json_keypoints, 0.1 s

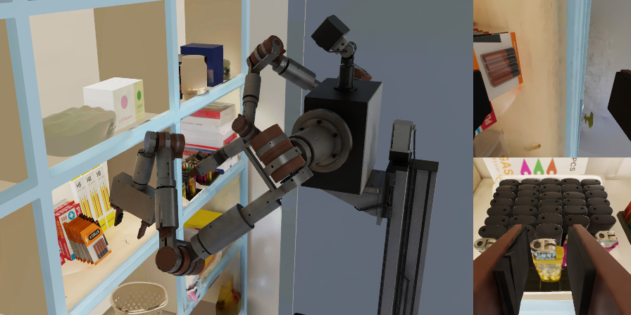R 490 -38 110, 81 1 -58, 2 -100 0, 22. L 459 439 120, 31 -2 -95, -95 3 -31, 72. Camera -332 1594 830, 35 -87 -34, -93 -37 0
{"right": {"points": [392.1, -39.6, 179.3, 489.4, -17.0, 109.6, 490.2, -59.1, 109.7]}, "left": {"points": [422.5, 442.3, 234.7, 415.5, 441.0, 106.4, 502.9, 437.8, 134.6]}}

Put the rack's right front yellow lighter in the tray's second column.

{"right": {"points": [396.5, -40.7, 170.5, 493.3, -21.7, 99.9, 494.0, -56.8, 100.1]}, "left": {"points": [422.5, 442.4, 234.7, 415.6, 441.1, 106.4, 502.9, 438.0, 134.6]}}
